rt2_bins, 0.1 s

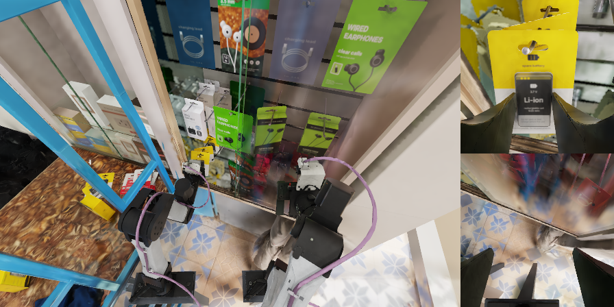R 190 -242 303, 83 2 -56, 1 -100 -1, 87. L 448 97 115, 99 -16 2, -16 -98 -8, 38. Camera -82 -61 866, 62 1 -78, -1 -100 -3

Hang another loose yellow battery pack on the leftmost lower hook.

0 128 128 128 128 128 128 0 130 127 128 127 128 127 255
